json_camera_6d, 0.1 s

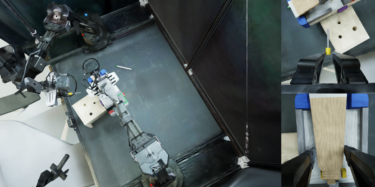R -190 -38 911, -25 -4 97, 81 -55 19, 39. L -348 1 865, 41 22 89, 14 95 -29, 10. Camera 1037, 0 -30 -95
{"right": {"position": [-0.190, -0.038, 0.911], "rotation": [-0.528, -0.833, -0.168, 0.813, -0.552, 0.185], "gripper": 0.039}, "left": {"position": [-0.348, 0.001, 0.865], "rotation": [0.903, -0.243, -0.355, 0.139, 0.946, -0.294], "gripper": 0.010}}

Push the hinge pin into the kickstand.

{"right": {"position": [-0.185, -0.039, 0.912], "rotation": [-0.520, -0.835, -0.183, 0.817, -0.548, 0.181], "gripper": 0.000}, "left": {"position": [-0.349, -0.001, 0.868], "rotation": [0.892, -0.269, -0.363, 0.165, 0.942, -0.294], "gripper": 0.000}}
